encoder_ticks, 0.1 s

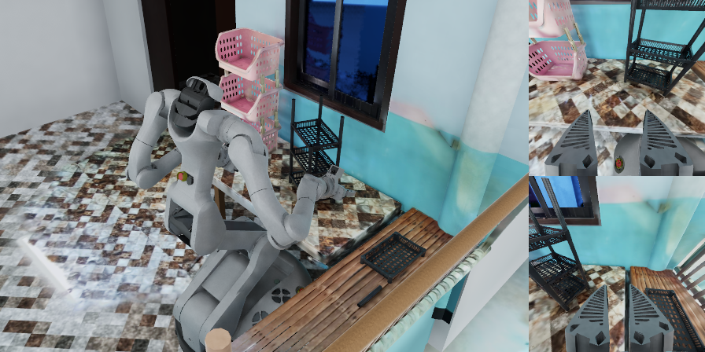R joints -104 -50 5 -135 60 -29 -32, 370 -283 287, 85 4 -52, 4 -100 0, 49. L joints 111 1 -4 -145 -2 59 -2, 256 251 189, 71 0 -70, 0 -100 0, 119. Base. Camera -1031 -1166 1469, 59 58 -56, 70 -71 0
865,1473,2106,510,2728,1722,1681,49,3308,2065,2002,401,2024,2716,2020,119,0,0,2048

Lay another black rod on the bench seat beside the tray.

947,1499,2001,501,2664,1747,1640,50,3308,2065,2002,401,2024,2716,2020,119,0,0,2048
